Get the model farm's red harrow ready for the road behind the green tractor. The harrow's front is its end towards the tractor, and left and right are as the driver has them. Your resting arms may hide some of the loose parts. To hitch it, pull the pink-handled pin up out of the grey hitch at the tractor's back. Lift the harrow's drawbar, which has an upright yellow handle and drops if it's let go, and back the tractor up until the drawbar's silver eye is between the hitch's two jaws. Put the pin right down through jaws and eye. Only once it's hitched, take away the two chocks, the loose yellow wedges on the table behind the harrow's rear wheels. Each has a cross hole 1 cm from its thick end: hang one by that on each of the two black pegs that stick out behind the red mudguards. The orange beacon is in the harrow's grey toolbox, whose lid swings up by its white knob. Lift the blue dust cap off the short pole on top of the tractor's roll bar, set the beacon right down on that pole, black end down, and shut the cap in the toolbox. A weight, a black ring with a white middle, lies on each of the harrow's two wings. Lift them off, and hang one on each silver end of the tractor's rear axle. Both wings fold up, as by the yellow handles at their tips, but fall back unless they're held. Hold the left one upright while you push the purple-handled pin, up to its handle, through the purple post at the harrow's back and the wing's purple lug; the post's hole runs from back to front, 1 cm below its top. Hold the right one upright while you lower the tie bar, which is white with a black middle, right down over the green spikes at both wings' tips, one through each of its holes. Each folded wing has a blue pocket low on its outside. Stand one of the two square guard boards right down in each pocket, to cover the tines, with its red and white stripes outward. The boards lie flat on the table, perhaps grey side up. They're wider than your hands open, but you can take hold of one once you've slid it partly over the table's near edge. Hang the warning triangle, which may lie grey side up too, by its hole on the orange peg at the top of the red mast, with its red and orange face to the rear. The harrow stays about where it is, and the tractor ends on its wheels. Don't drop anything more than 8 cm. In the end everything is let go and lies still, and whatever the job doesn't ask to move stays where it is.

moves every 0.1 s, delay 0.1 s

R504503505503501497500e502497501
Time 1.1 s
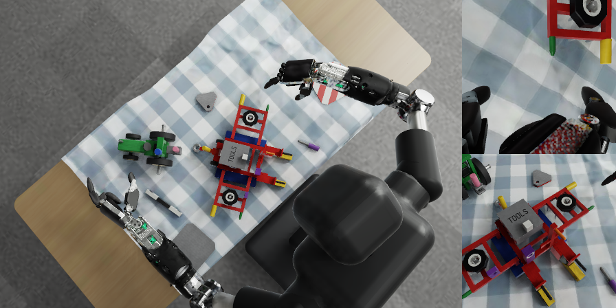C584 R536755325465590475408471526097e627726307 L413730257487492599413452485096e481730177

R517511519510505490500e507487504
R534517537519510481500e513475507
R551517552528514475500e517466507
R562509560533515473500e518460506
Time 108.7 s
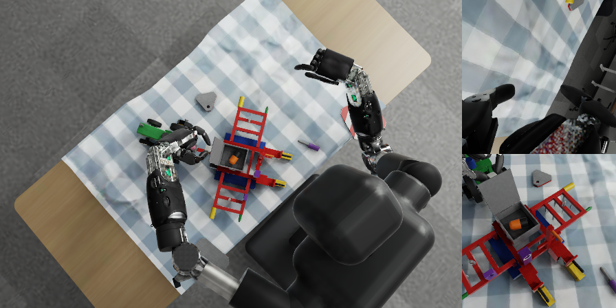C584 R551740338431569524431428508050e613758275 L480736278582554480524500597017e472692210

L501500500500500500510
L500498501
L499498501
L499498501
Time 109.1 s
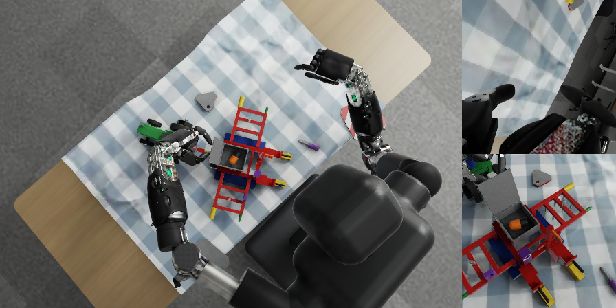C584 R551740338431569524431428508050e613758275 L481737278582554479524501597025e472692210

L497492501
L495485501
L497475497500498503505
L501470492500498507505
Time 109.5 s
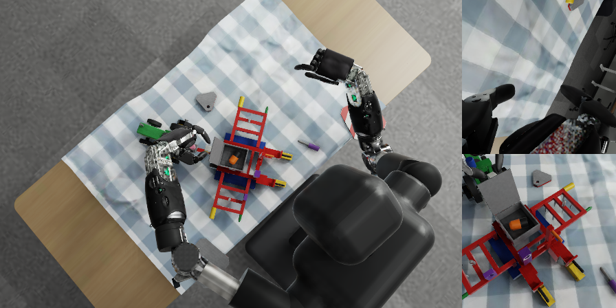C584 R551740338431569524431428508050e613758275 L480732278582554480524501597025e472689209

L509478482501498513507
L516488474501496517506e494460465
L517499468501496518507e497464464
L514505468501497519506
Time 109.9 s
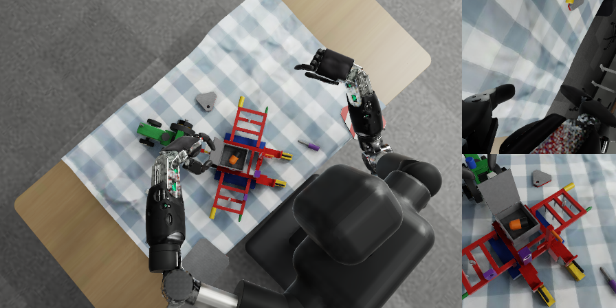C584 R551740338431569524431428508050e613758275 L485726271571569485518504598030e469677198

L512513470502498517507
L510516475503498515506
L508515480502498511505
L506512484501499508506
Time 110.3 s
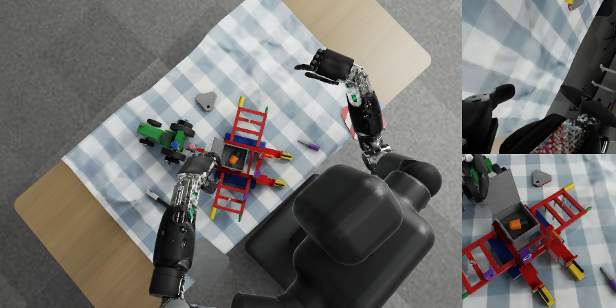C584 R551740338431569524431428508050e613758275 L489731260553584489513504599034e469670187

L504511488501499507506
L503510490501499506500
L503508492501499504500
L502506493501499503500
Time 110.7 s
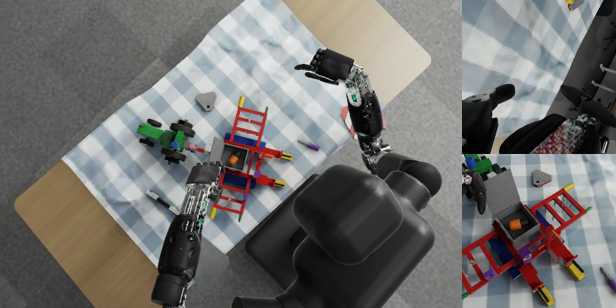C584 R551740338431569524431428508050e613758275 L491735255544589492511504599037e469669184

L501506494500500503500
L501506495
L502505495500499502500
L502505495500499503500
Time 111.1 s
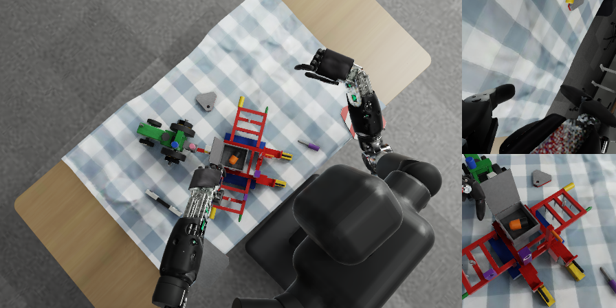C584 R551740338431569524431428508050e613758275 L491737253541591493510503599037e469669183

L501505495500500503500
L501503497
L500502499
hold
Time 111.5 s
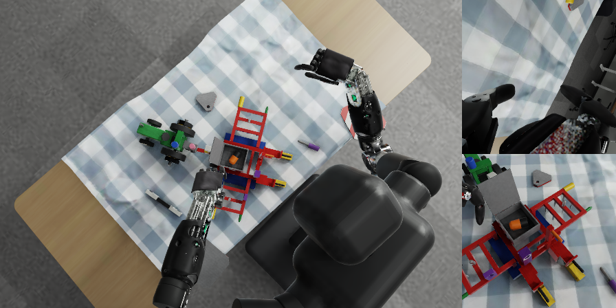C584 R551740338431569524431428508050e613758275 L492739252538592493510503599037e469669182

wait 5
R496500500499500502500e498500500
R484500498495498505500e492500503
R467500495488496508500e484499507
R451499491483494511500e476498511
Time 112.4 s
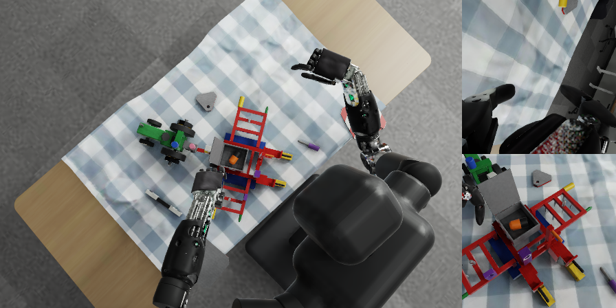C584 R546740337428566519434425511050e610758276 L492739252538592493510504599037e469669182

R438498486478492512500e470496514
R428496480474491511500e465493516
R422494472471489508500e460489517
R419492465470488504500e457485517
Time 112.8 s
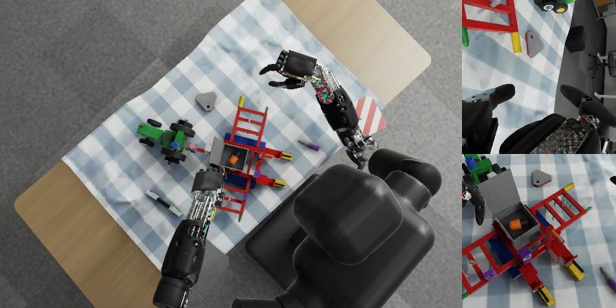C584 R520739331417555489445423531050e598755281 L492739252538592493510504599037e469669182

R419492459470487499500e455481516
R423493454471487494500e455477515
R430495451473489489500e457473512
R439497452476491485500e459471510
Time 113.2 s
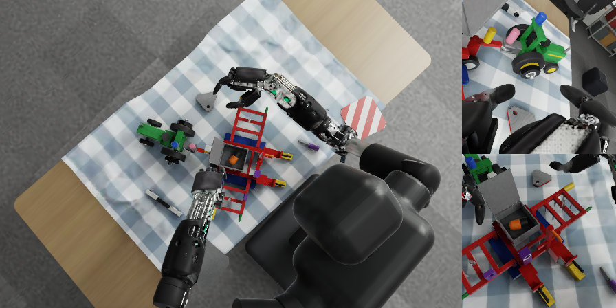C584 R487736313424544453436444552050e580747287 L492739252538592493510504599038e469669182

R449499455481492482500e462469507
R459501461485494481500e466469505
R468501468488497481500e471470503
R476502476492499482500e476473502
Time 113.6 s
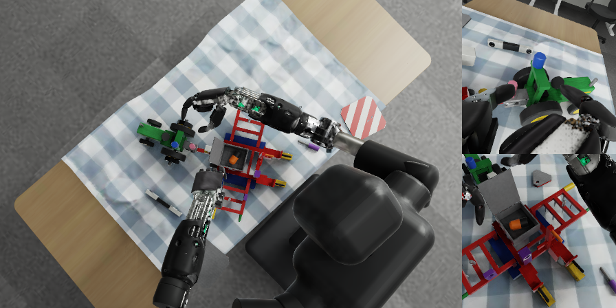C584 R467736296440545434421479557050e565735290 L492739252538592493510504599038e469669182

R483501483495500485500e481477501
R489501490496501489500e487483500
R494501495498501494500e493490500
R498501498e497496500
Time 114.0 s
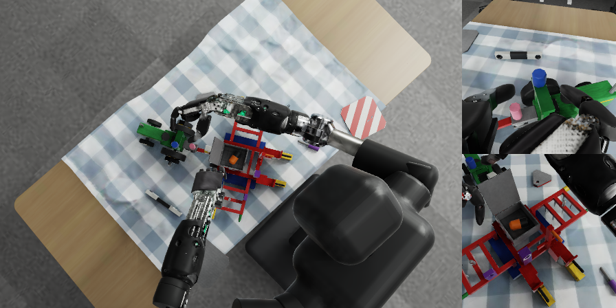C584 R461737289449550430419499558050e557727291 L492739252538592493510504599038e469669182

hold
hold
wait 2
L502498499498495502500
L503497499495491504500
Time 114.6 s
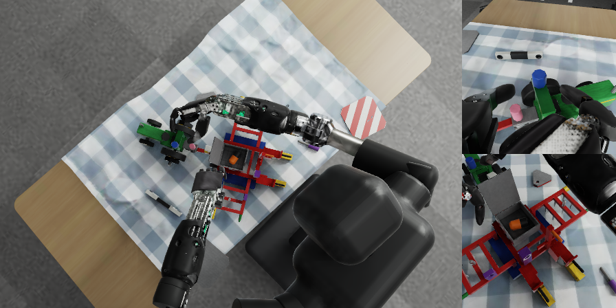C584 R460737289450551430419500558050e557726291 L492739252538592493508504600038e469669182

L506495500493489505500
L506495501492488507500
L507495501492487507500
L507495501493487507500
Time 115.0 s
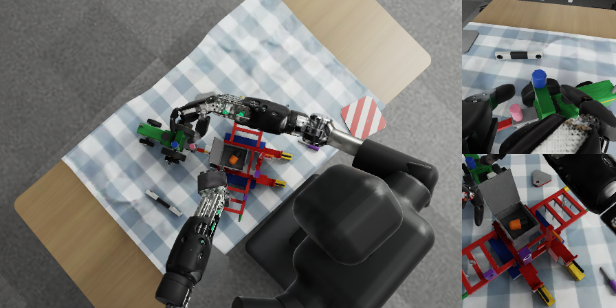C584 R460737289450551430419500558050e557726291 L493738251531594489489515598038e470668185

L507496502493487507500
L507497502493487507500
L507498502494487507500
L506499502494486507500
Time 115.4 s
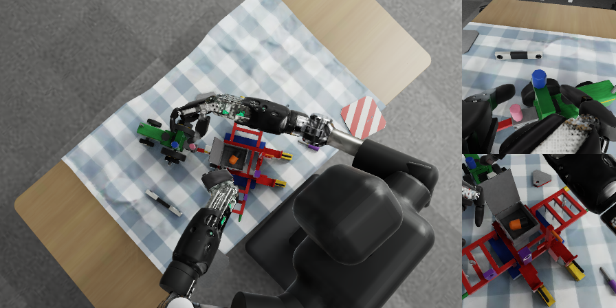C584 R460737289450551430419500558050e557726291 L495737251524596484466523591038e471665192

L506501503495486507500
L502500505496485512500e543449547
L502502506498484512500e542462543
L502504506500484512500e537476537
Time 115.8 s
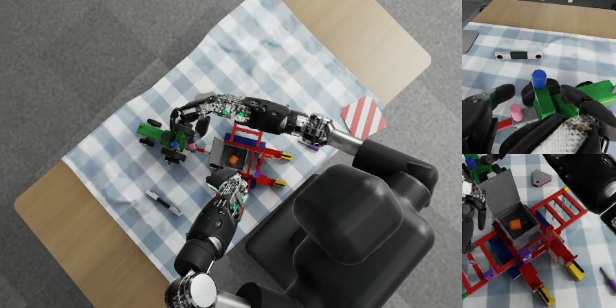C584 R460737289450551430419500558050e557726291 L498739252518597483442524578038e482653206

L503504505502485510500
L503504504503487508500
L503503502502492504500e515495513
L503504502503492503496e518493514
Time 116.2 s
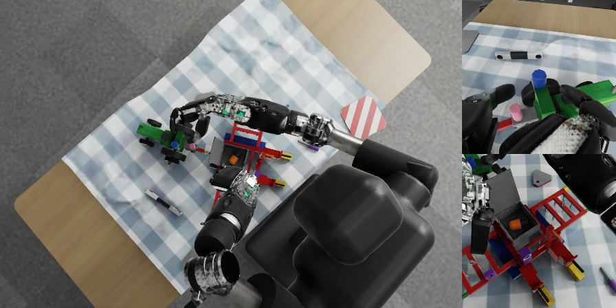C584 R460737289450551430419500558050e557726291 L498741254510599489427515567038e490649215

L502503504507488506500
L501502502504492504500
L502502501505492503500
L501502503508488504500e527492516
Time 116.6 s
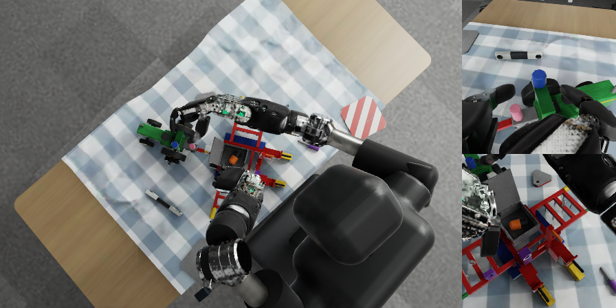C584 R460737289450551430419500558050e557726291 L499742255505600497418506556038e495647220

L501502501505493503500e525492514
hold
hold
hold
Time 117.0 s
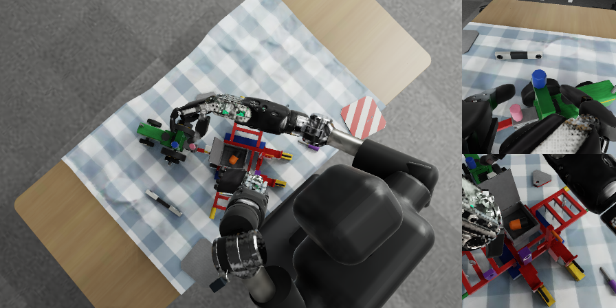C584 R460737289450551430419500558050e557726290 L499743256502600503413500549038e501646223

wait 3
R497504497500500500495 L501501506
R495508494500500500495 L501503512
R494510491500499500495 L501505514499501500500
R495510492500500500495 L501506513e509505511
R496507494500500500495 L501504509e510502509
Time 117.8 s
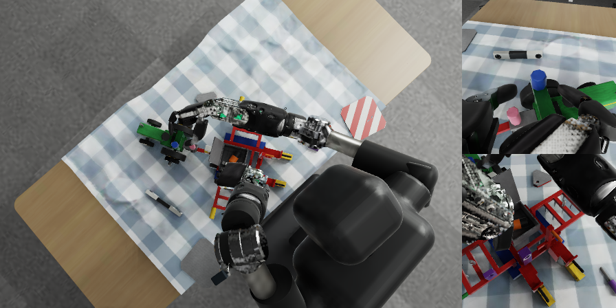C584 R459740287450551430419500558044e555726289 L499744260502600503413500550038e502647226

R497505495500500500495 L500503510500501500495
R496503495500500500495 L500504513501501500495
R496502494500500500495 L500506513500501500495
R496502494500500500495 L501506513499501500495
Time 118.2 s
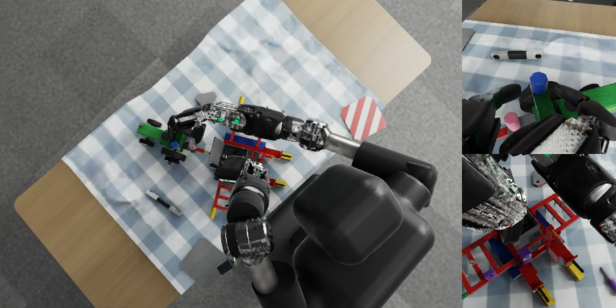C584 R457742285450551430419500559036e554726287 L499745265501600503414500551034e505649229

R496502495500500500495 L501505512
R497501496 L501504509
R498500498 L500506507
L500508506500501499500
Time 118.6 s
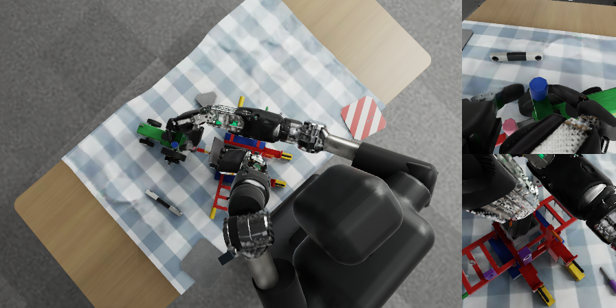C584 R456743283450551430419500559030e553725286 L499747269501600503414500551030e505652232

L500508505
L500507505
L500506505
L500506504
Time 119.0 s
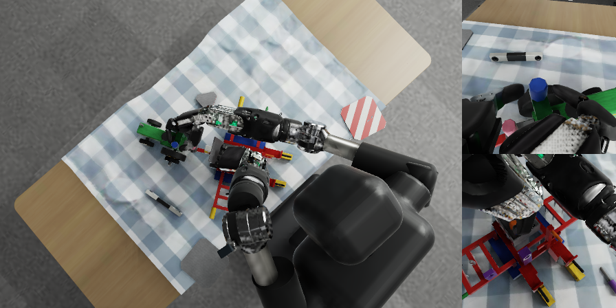C584 R456743283450551430419500559030e553725286 L499750272502600503414500552030e505654233

L499506501
L499506499
L499506499
L500505500
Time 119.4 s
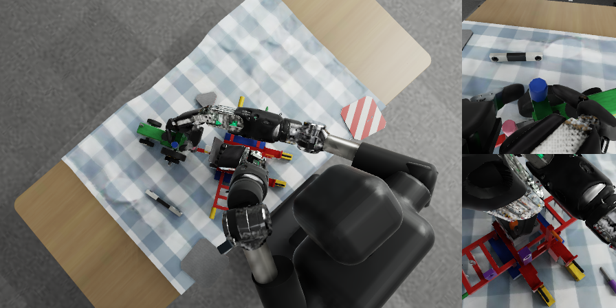C584 R456743283450551430419500559030e553725286 L499752272502600503414500552030e505656234

L500505500
L500505499
L499505499
L499504499
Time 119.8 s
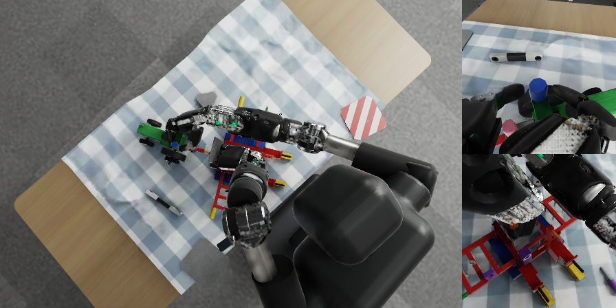C584 R456743283450551430419500559030e553725286 L499753272502600503415500552030e505657235

R500500500500500500495 L500503500500501500495
R500500500500500500495 L500501500500501500495
R500500500500500500495 L500501500500500500495
R500500500500500500495 L500501500500500500495
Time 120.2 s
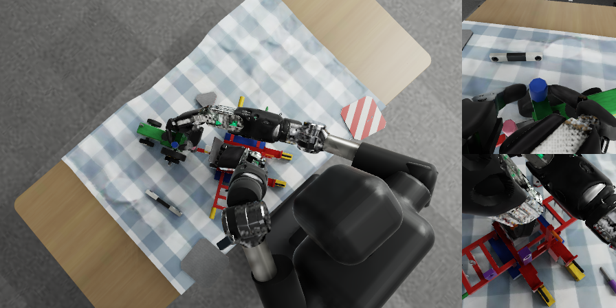C584 R456743283450551430419500559024e553725286 L499754272502600503415500553024e504658235

R500500500500500500495 L500501500500500500495
R500500500500500500495 L500500500500500500495
R500500500500500500495 L500500500500500500495
R500500500500500500495 L500500500500500500495
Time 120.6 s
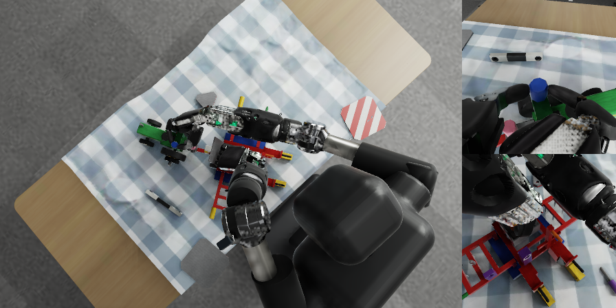C584 R456743283450551430419500559018e553725286 L499754272502600503415500552017e504658235

R500500500500500500495
R500500500500500500495
R500500500500500500509
L500501499500507500500
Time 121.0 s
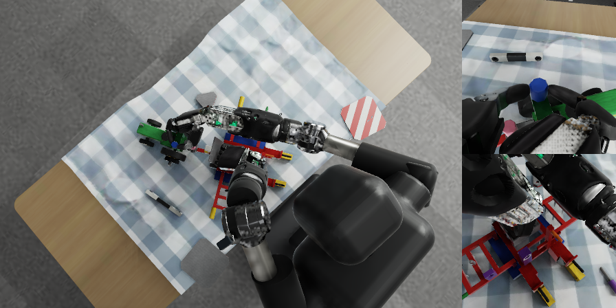C584 R456743283450551430419500559018e553725286 L499754272502600503415500552015e504658235

L500501499500514500500
L500501498499515500500e488501494
L499501498499515500500e486502493
L499501498500515499500
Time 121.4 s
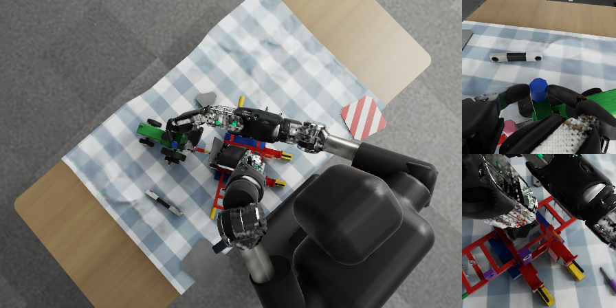C584 R456743283450551430419500559018e553725286 L499754273501600503427499568015e502658234

L499501497500516499500
L499501497499509500528
L499501497499501500528e494502497
L499502498499499500515e494503498
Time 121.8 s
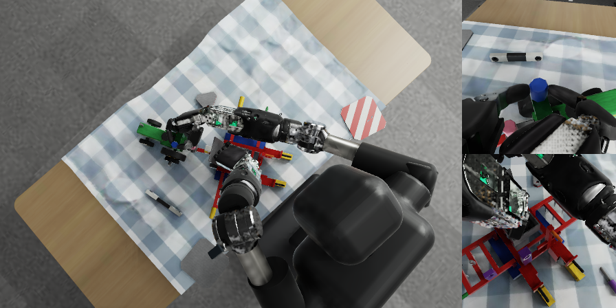C584 R456743283450551430419500559018e553725286 L499754272503600502440500580024e500657232

L499500500500499500505
hold
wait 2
L500502499
L500503499
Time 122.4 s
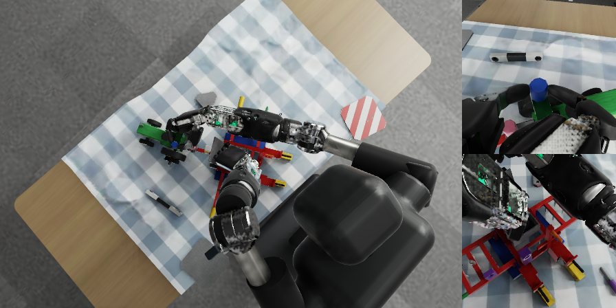C584 R456743283450551430419500559018e553725286 L499754272503600502439500579031e499658232

L500505499
L500506499e492507499
L500506498e491508498
L500505497
